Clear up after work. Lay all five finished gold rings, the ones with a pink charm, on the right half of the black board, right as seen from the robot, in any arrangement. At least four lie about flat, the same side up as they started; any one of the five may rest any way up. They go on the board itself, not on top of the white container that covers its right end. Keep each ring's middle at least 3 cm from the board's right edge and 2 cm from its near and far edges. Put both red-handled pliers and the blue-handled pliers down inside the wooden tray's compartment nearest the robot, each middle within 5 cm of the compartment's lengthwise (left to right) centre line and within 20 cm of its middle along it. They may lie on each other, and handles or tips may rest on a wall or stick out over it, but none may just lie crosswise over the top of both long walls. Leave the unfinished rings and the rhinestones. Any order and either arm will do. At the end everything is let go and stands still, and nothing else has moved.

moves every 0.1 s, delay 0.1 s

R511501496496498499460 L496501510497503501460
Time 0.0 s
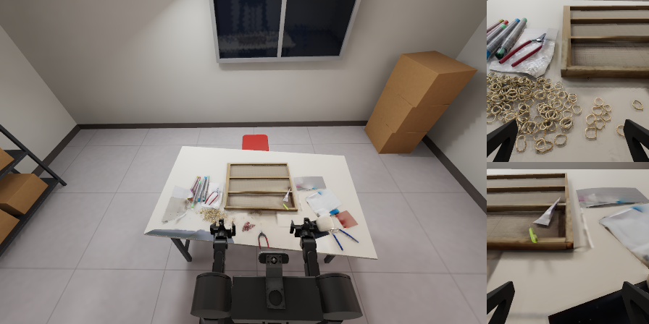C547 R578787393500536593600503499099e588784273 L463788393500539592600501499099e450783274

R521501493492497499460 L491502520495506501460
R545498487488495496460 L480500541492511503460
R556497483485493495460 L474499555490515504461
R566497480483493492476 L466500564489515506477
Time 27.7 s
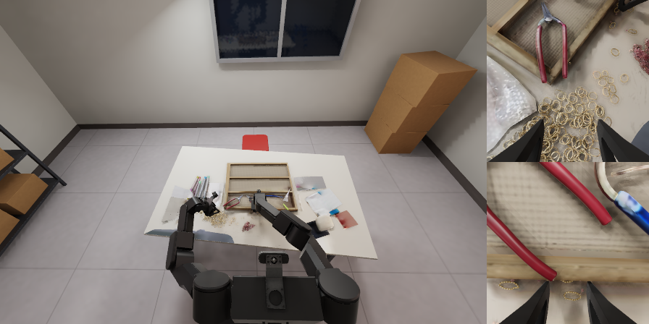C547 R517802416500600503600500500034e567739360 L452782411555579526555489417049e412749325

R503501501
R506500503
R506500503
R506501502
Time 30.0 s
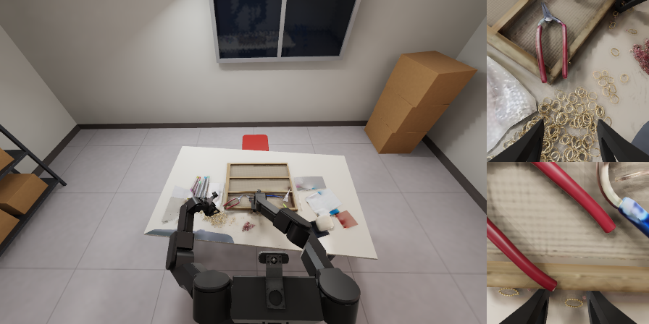C547 R517803417498600502600502499034e566736362 L452782411555579526555489417049e412749325

R504504499
R504504498
R503504498
R503504499
R502504499
R503503499
R502503499
R502503497499500499512
R502503496499500499512
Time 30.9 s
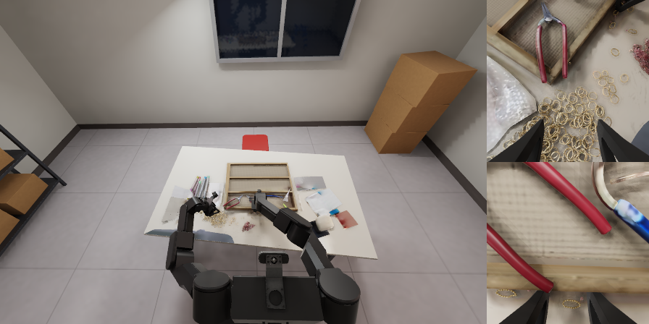C547 R518803417499600503600501499036e567736362 L452782411555579526555489417049e412749325

R501503494500500499507
R499503492
R498504491e504499501
R495504490e503498501
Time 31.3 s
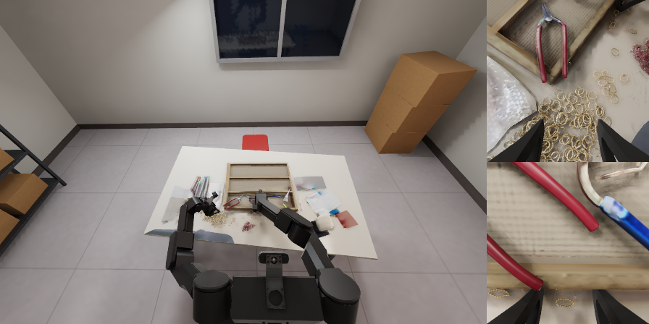C547 R519803417500600503600500498045e568736362 L452782411555579526555489417049e412749325

R496501493
R497498495
R497496497
R497494499
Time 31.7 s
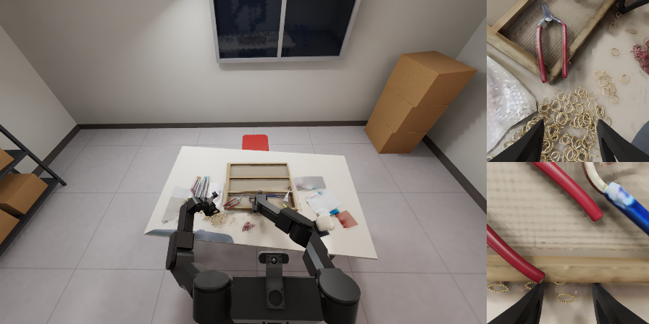C547 R519803415501600503600499499045e569735362 L452782411555579526555489417049e412749325

R496494503
R495494506e495487506
R496495508500500501486e494485506
R499495510502499499486
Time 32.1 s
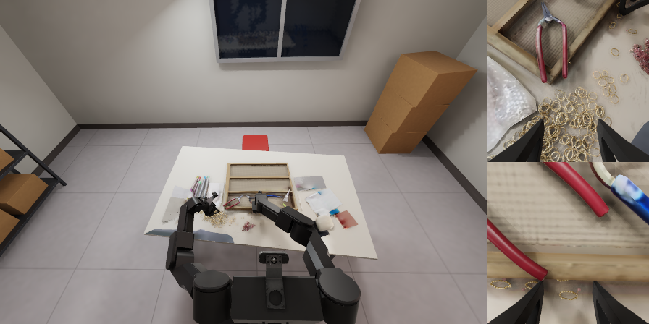C547 R519803415499600500600501498042e569733363 L452782411555579526555489417049e412749325

R496496505501500500492
R493495501
R492495501
R492495501
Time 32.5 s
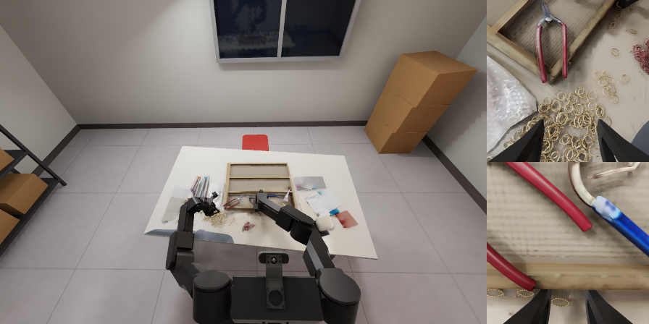C547 R521803417500600501600500498030e568732364 L452782411555579526555489417049e412749325

R492495501
R491495500
R492496500
R495497501
hold
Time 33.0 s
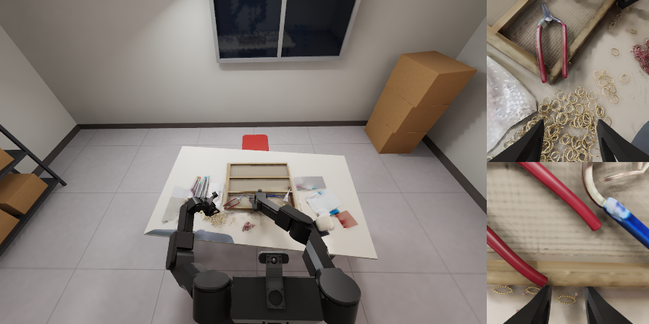C547 R519802417500600502600500499030e568731364 L452782411555579526555489417049e412749325

hold
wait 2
R499502500
R499504501
R500506501
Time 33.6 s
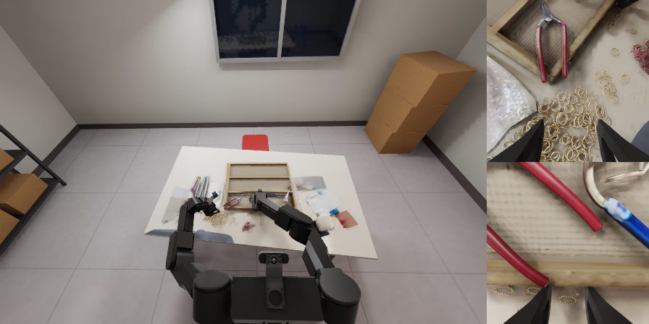C547 R518802417500600502600500499030e567731364 L452782411555579526555489417049e412749325

R501507500
R502507499
R504508499
R504509499
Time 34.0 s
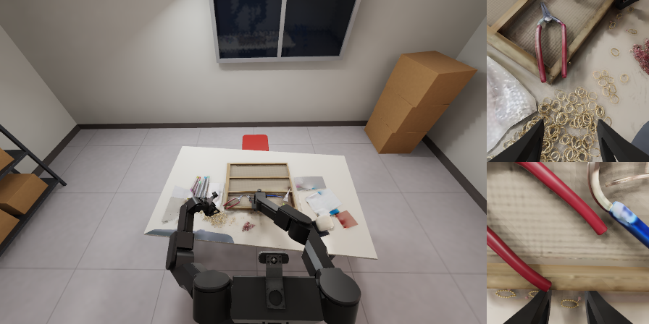C547 R518803418500600502600500499030e566731364 L452782411555579526555489417049e412749325

R505509499e500498501
R505508498499501500495e501498501
R508506499500500497495
R507506498500500498492
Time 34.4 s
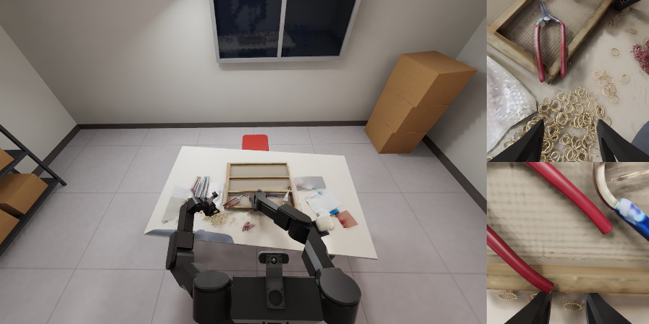C547 R517803418498600502600502499028e566730364 L452782411555579526555489417049e412749325

R506506498500500499492
R505506498500500499492
R504506498499499499492
R504505498499500499495
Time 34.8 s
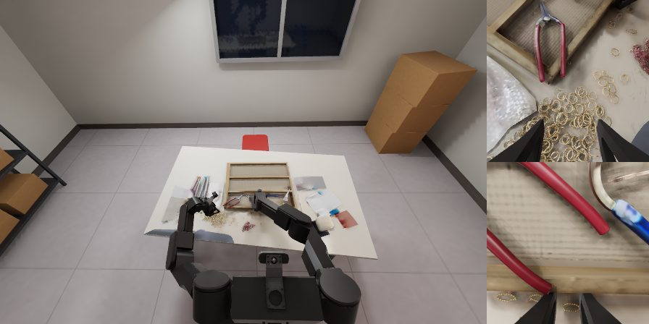C547 R518803418499600502600501499020e566730365 L452782411555579526555489417049e412749325

R504505498500500499495
R504505498500500499506
R504505498
R504505498
R504505498
R504505498
R504505498
R504505498
R504505498
R504498498
R504490498
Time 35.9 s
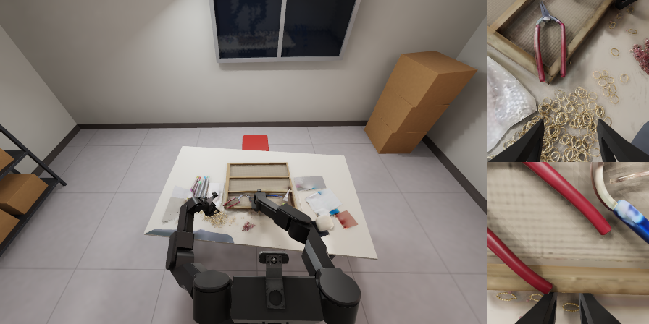C547 R518803418499600502600501499020e566729365 L452782411555579526555489417049e412749325

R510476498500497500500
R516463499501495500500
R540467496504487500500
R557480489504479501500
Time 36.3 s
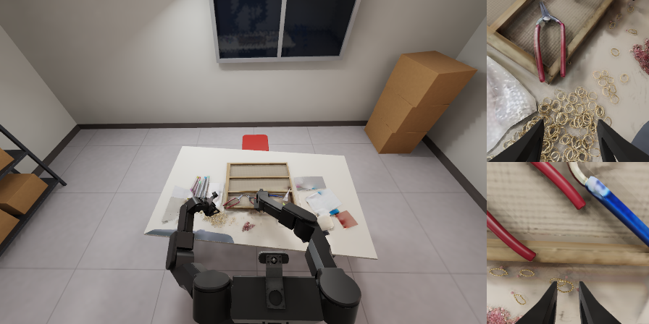C547 R523796415500600500600500504018e576727365 L452782411555579526555489417049e412749325

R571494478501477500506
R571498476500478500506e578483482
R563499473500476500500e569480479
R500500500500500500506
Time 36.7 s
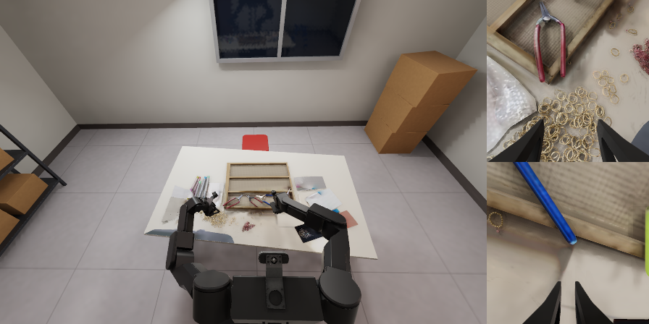C547 R549795408499600500594501534012e603723361 L452782411555579526555489417049e412749325

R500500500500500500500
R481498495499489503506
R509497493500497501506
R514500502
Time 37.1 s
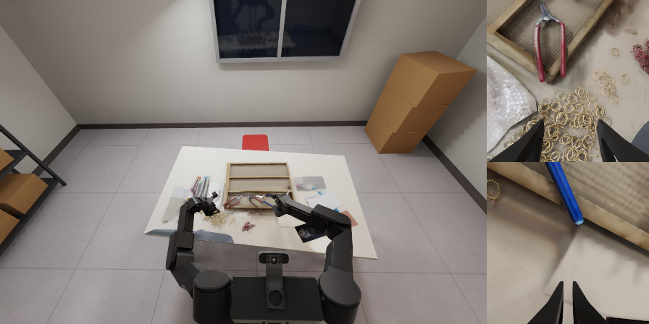C547 R550795406498600500591502541007e607722359 L452782411555579526555489417049e412749325

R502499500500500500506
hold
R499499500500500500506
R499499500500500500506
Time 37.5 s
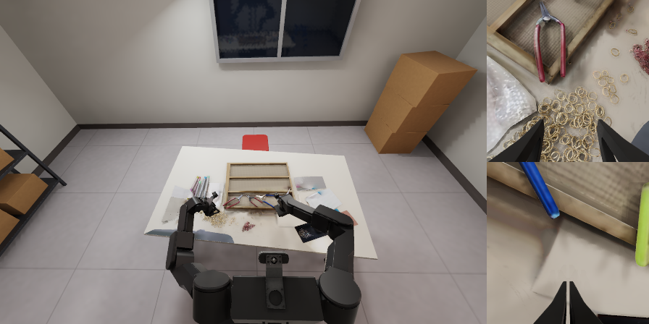C547 R553795406499600500592501539002e609721359 L452782411555579526555489417049e412749325

hold
R499499500500500500506
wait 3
R489499504500505500528
R478499507501509500528
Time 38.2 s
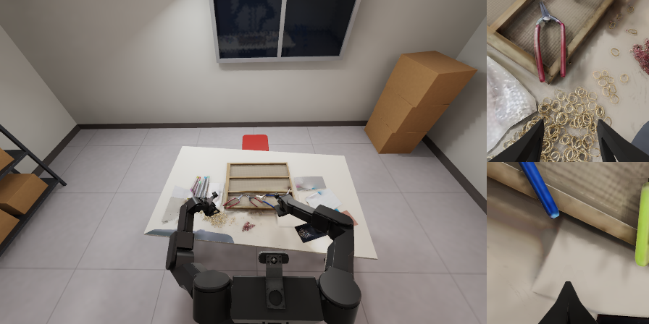C547 R553795406499600500593501537004e607722359 L452782411555579526555489417049e412749325

R453500513501516501520
R439500518501522501500
R438501518501522502500
R447503516500520501500
